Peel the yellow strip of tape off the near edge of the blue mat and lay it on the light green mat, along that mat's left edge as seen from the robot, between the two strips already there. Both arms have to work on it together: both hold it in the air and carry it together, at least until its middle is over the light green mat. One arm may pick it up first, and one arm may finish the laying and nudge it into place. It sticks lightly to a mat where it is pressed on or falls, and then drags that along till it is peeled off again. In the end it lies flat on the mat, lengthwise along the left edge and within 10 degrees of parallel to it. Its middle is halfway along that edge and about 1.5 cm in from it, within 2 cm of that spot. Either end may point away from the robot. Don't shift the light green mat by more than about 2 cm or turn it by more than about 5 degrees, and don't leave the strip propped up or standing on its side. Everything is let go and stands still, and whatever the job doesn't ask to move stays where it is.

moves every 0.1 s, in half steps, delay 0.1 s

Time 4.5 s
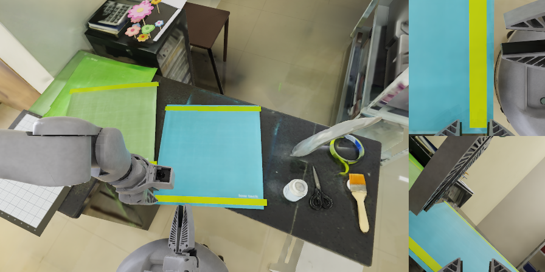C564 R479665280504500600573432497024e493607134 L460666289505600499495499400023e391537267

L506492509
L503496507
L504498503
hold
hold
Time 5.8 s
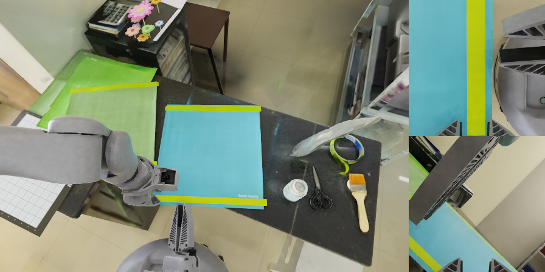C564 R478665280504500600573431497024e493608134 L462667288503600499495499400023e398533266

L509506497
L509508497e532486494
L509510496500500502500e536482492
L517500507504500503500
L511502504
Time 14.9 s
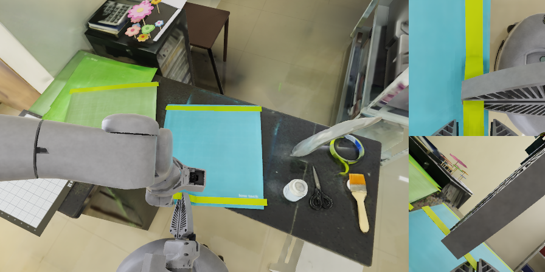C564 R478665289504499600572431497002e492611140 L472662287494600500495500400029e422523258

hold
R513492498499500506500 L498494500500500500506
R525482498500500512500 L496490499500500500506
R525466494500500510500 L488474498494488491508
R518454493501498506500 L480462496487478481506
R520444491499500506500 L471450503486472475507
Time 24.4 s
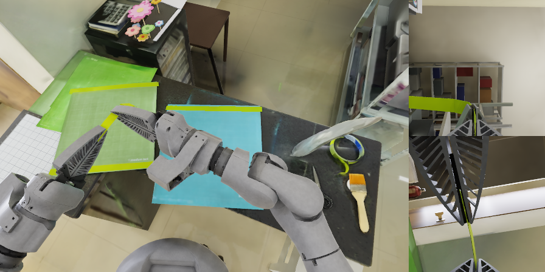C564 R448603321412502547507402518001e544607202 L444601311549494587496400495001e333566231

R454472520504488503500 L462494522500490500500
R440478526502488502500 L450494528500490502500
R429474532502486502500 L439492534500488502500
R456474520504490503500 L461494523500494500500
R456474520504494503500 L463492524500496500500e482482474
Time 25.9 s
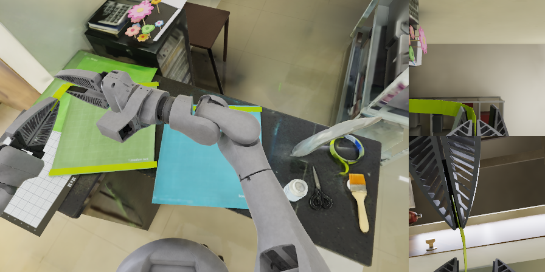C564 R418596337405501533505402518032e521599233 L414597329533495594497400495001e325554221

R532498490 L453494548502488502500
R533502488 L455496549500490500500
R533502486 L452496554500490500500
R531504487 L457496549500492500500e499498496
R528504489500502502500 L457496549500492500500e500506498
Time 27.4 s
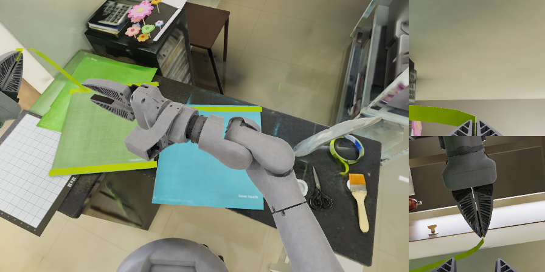C564 R435597331408501540506402517035e534605220 L381594365506496600499400496001e328556226

R517504495 L472528533496494499500
R515504497500504502500 L479522527496496499500
R513502498 L478508531498496502500
R511502498498504500500 L478498533500496500500e508526501
R510500500 L483494527502496500500e507532497
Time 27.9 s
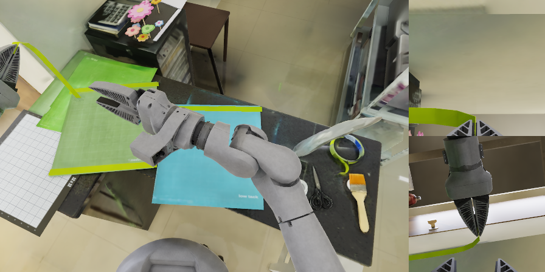C564 R438598329410501543507402516035e536606216 L373596374500498600499400498001e330561227

R510500500 L490528512
R508500499500504502500 L494522511
R506498499 L492502513500498500500
R506500499 L492500511e505528493
R508500501 L492496511e506532491
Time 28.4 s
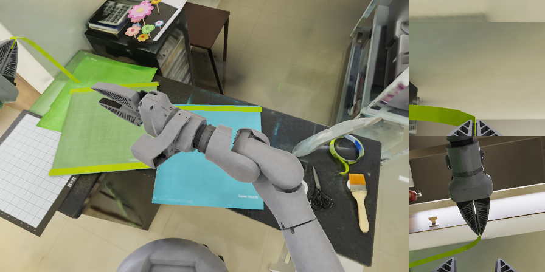C564 R439598329410501544507402517035e537606214 L371598378498499600499400499001e331564228

R506498501 L497528504
R506498501 L497522506496498501500
R504498501 L497504508
R504498501 L497498506e505518495
Le503516492
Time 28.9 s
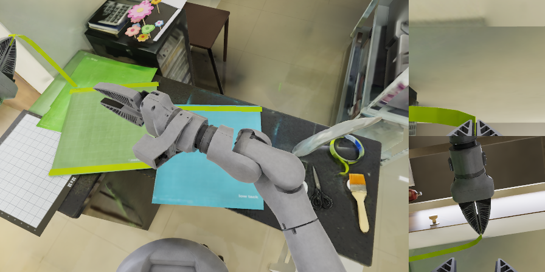C564 R440598329411501545507402517035e537606214 L369596380496498600500400498001e332569227

L503516496
L504514499
L502506500
hold
L500496500
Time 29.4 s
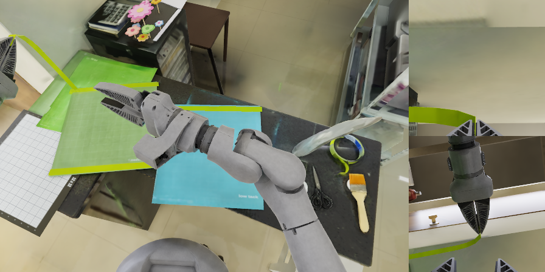C564 R441598329411501545507402517035e537606213 L369598380496499600500400499001e332571226

hold
hold
hold
hold
hold
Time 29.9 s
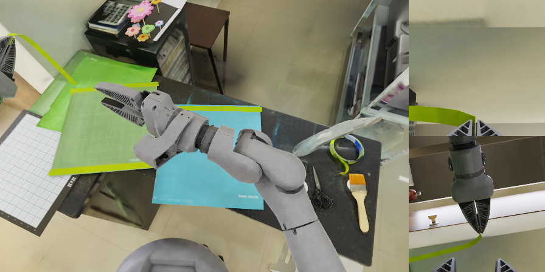C564 R441598329411501545507402517035e537606213 L369597380496499600500400499001e332571226

hold
hold
hold
hold
hold
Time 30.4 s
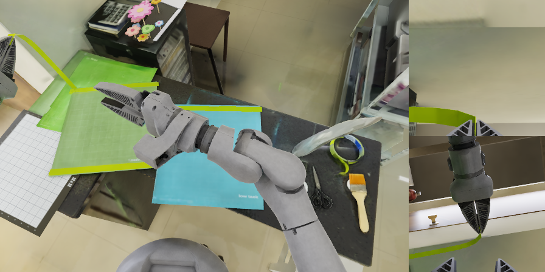C564 R441598329411501545508402517035e537606213 L369598380496499600500400499001e332571226

hold
hold
hold
hold
hold
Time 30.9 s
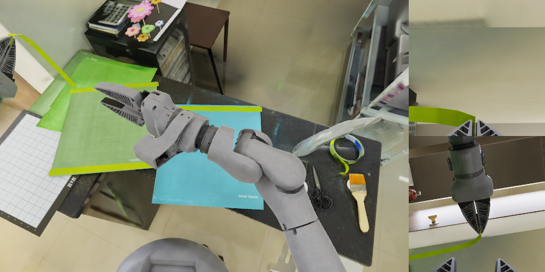C564 R441598329411501545508402517035e537606213 L369598380496499600500400499001e332571226

hold
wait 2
L499514496
L496526491
L497530473
L498526457e490520466
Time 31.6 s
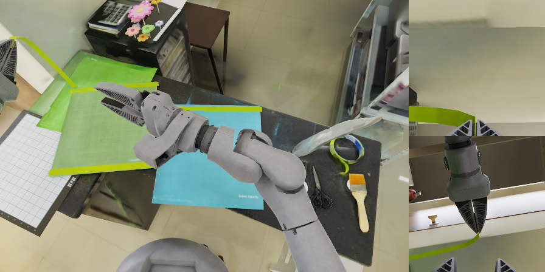C564 R441598329411501545508402517035e537606213 L369600379497498600500400498001e332572225

L497524440e486520453
L501544427
L504548423
L499544427
L497536449e493516462
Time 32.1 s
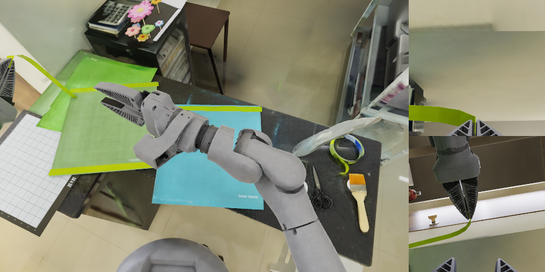C564 R441598329411501545508402517035e537606213 L369604364497497600500400497001e329574215

L497540451e495520460
L505558440492500499500
L506552446492500499500
L499548451490500500500
L497556449488500500500e495510462
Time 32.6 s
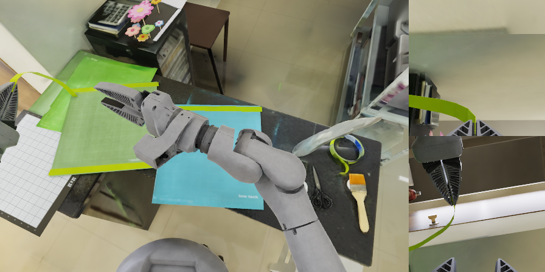C564 R441598329411501545508402517035e537606213 L369611353497499600500400499001e327576208

L498554455490500500500e499516463
L505574452484500499500
L506570454484500499500
L501558462486500499500
L498560457484500499500e499508471
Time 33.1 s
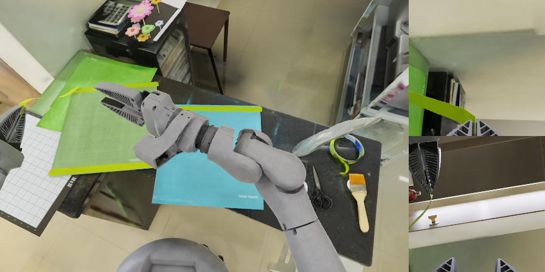C564 R441598329411501545508402517035e537606213 L370623342497509600500400509001e326577201

L496560453484498499500e498508467
L505568448482500499500
L502564454484500499500
L500566455482500499500
L499560461484500499500
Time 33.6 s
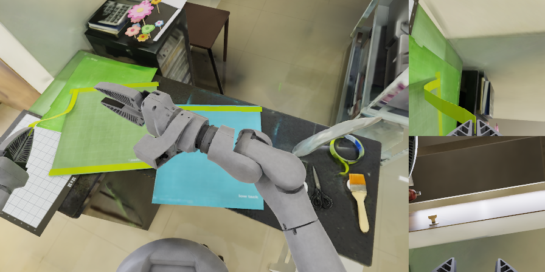C564 R441598329411501545508402517035e537606213 L370638331497522598499402522001e325577196

L498560465484500499500e502512478
L499568463482498501500e504516478
L500564465484498499500
L496558477486498499500
L497560481484500499500
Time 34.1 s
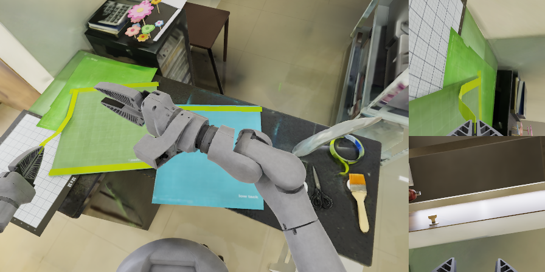C564 R441598329411501545508402517035e537606213 L370652323497534594499406534001e325579192

L498548487486500499500
L499536494490500500500
L499538494490500500500e505510497
L497534495490500498500e505510497
L499526496492500499500
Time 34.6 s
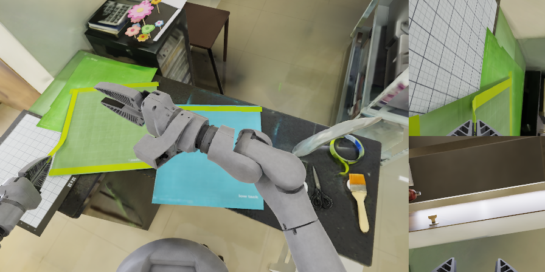C564 R441598329411501545508402517035e537606213 L370662320497544590499410544001e326580193

L499526492494500501500
L499522494494498499500
L496514499
L496514499
L496516497496500501500
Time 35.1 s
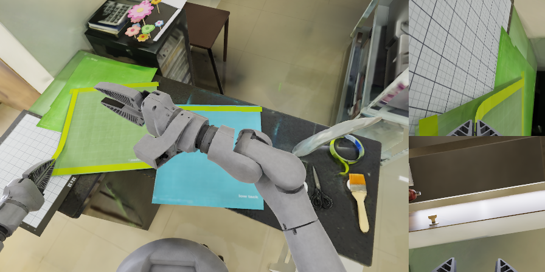C564 R441598329411501545508402517035e537606213 L370667319497547588498412547001e326581193

L498512500
L498510500
L500508500
hold
hold
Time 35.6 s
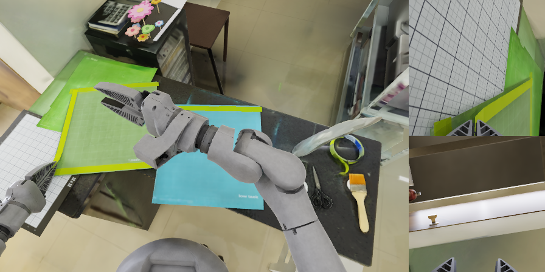C564 R441598329411501545508402517035e537606213 L370670318497549587498413549001e327582193

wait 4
L500500502500500500514
L500500500500500500512
L500500500500500500509
hold
hold
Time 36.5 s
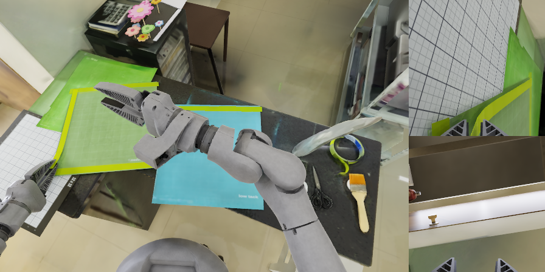C564 R441598329411501545508402517035e537606213 L370669319497549587499413549011e327582193

hold
L499498482
L501496462
L500496445
L500498441
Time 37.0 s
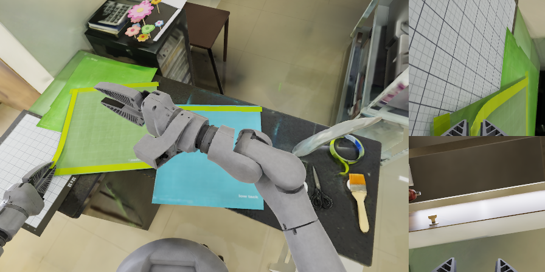C564 R441598329411501545508402517035e537606213 L370668315497547588499412547011e326580191

L500480441
L500464441
L502446445e483454460
L503436450e484452454
L505472458494500499500
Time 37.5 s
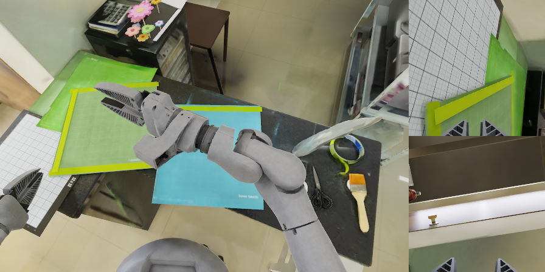C564 R441598329411501545508402517035e537606213 L370657307497546589499411546011e323572185

L506510469492500499500
L500510490
L499504496
L499504496
L499504496
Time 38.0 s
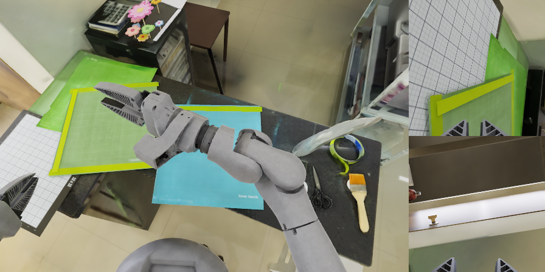C564 R441598329411501545508402517035e537606213 L371653302497548587498412548011e322568182

hold
hold
hold
hold
hold
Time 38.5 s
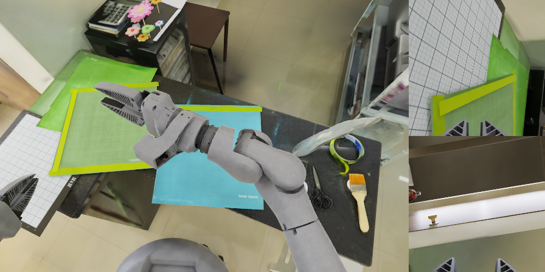C564 R441598329411501545508402517036e537606213 L371653301497549587498413549011e321568182

hold
hold
hold
hold
hold
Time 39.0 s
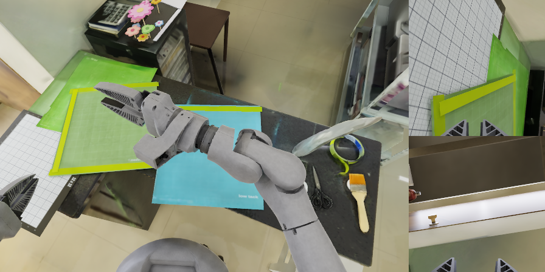C564 R441598329411501545508402517036e537606213 L371653301497549587498413549011e321568182

hold
hold
hold
hold
hold
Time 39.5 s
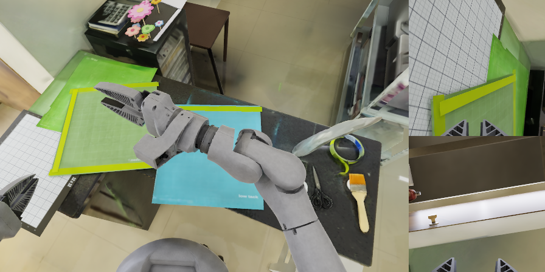C564 R441598329411501545508402517036e537606213 L371653301497549587498413549011e321568182

done
